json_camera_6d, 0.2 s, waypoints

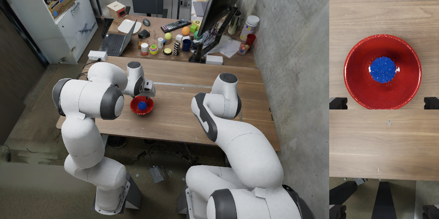R 239 32 927, -2 55 84, 100 6 -2, 78. L -156 -80 1172, 1 54 84, 99 9 -7, 77. Camera 1103, 2 -53 -85
{"right": {"position": [0.239, 0.032, 0.927], "rotation": [0.066, -0.834, 0.547, 0.998, 0.065, -0.021], "gripper": 0.078}, "left": {"position": [-0.156, -0.080, 1.172], "rotation": [0.112, -0.834, 0.540, 0.994, 0.090, -0.067], "gripper": 0.077}}

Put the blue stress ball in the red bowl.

{"right": {"position": [0.239, 0.032, 0.927], "rotation": [0.066, -0.834, 0.548, 0.998, 0.065, -0.021], "gripper": 0.078}, "left": {"position": [-0.158, -0.077, 1.171], "rotation": [0.106, -0.840, 0.532, 0.994, 0.096, -0.047], "gripper": 0.078}}
